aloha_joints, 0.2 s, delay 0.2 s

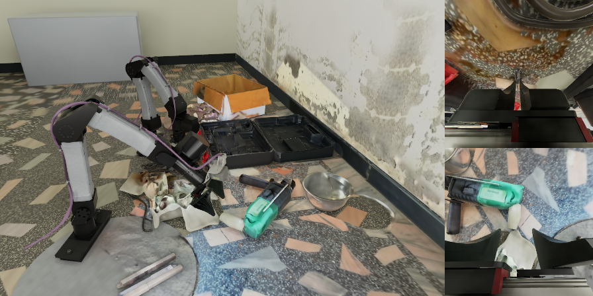R joints 21 93 54 -2 23 29, 409 -208 110, 78 -13 -62, -26 -96 -13, 75. L joints -26 80 34 -44 -1 69, 171 266 14, 0 2 -100, -100 9 1, 8. Camera 523 -958 729, -12 87 -48, 99 13 0
[-0.453, 1.402, 0.594, -0.773, -0.016, 1.205, 0.09, 0.364, 1.629, 0.941, -0.043, 0.402, 0.505, 0.87]

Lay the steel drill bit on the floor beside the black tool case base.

[-0.464, 1.413, 0.599, -0.761, -0.008, 1.197, 0.00, 0.403, 1.674, 0.969, -0.007, 0.499, 0.591, 0.88]
